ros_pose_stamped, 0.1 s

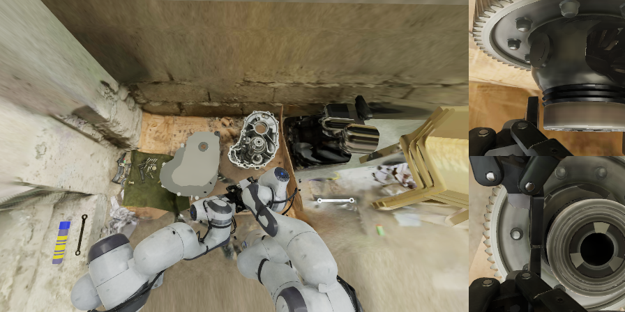R 265 -284 113, -11 35 -93, 96 27 -1, 71. L 259 -262 119, 16 -70 -70, 96 28 -6, 70. Camera 180 -195 1236, 27 -4 -96, -13 -99 0
right_pose: {position: {x: 0.2653, y: -0.2843, z: 0.1129}, orientation: {x: -0.593, y: -0.784, z: -0.106, w: 0.152}}
right_gripper: {position: 0.0707}
left_pose: {position: {x: 0.2590, y: -0.2620, z: 0.1193}, orientation: {x: 0.544, y: 0.744, z: -0.255, w: 0.292}}
left_gripper: {position: 0.0702}

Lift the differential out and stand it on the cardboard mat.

right_pose: {position: {x: 0.2600, y: -0.2698, z: 0.1063}, orientation: {x: -0.595, y: -0.778, z: -0.112, w: 0.167}}
right_gripper: {position: 0.0313}
left_pose: {position: {x: 0.2598, y: -0.2570, z: 0.1177}, orientation: {x: 0.539, y: 0.745, z: -0.258, w: 0.297}}
left_gripper: {position: 0.0297}
